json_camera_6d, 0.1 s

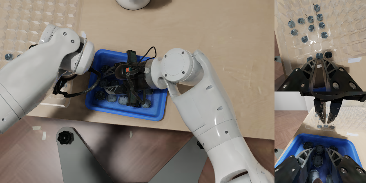R -87 -24 868, -78 12 61, -1 -98 17, 32. L -200 -52 859, -23 10 97, 34 -92 18, 8. Camera 869, 2 -18 -98
{"right": {"position": [-0.087, -0.024, 0.868], "rotation": [-0.623, -0.129, -0.772, -0.012, -0.985, 0.174], "gripper": 0.032}, "left": {"position": [-0.200, -0.052, 0.859], "rotation": [-0.913, -0.366, -0.180, 0.336, -0.925, 0.179], "gripper": 0.008}}

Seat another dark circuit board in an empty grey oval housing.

{"right": {"position": [-0.087, -0.024, 0.869], "rotation": [-0.624, -0.130, -0.771, -0.010, -0.985, 0.174], "gripper": 0.031}, "left": {"position": [-0.201, -0.055, 0.844], "rotation": [-0.913, -0.364, -0.182, 0.332, -0.925, 0.183], "gripper": 0.005}}
